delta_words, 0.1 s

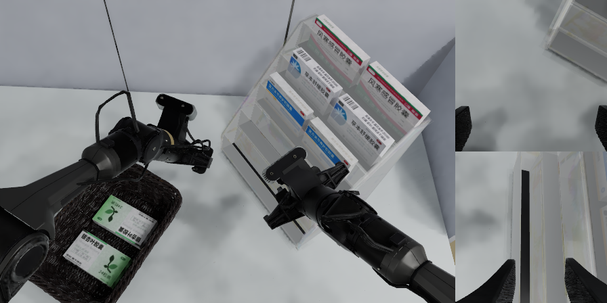R 148 693 332, -15 78 60, 80 -26 54, 40. L -58 757 442, 28 86 43, 89 -8 -44, 98. Camera 897, 3 86 50, 100 -4 0

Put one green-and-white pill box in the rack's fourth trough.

R left 7 up 6 tipaway 2 tipleft 2 open 1 L left 20 up 13 near 30 tipnear 1 ccw 12 tipright 1 open 1
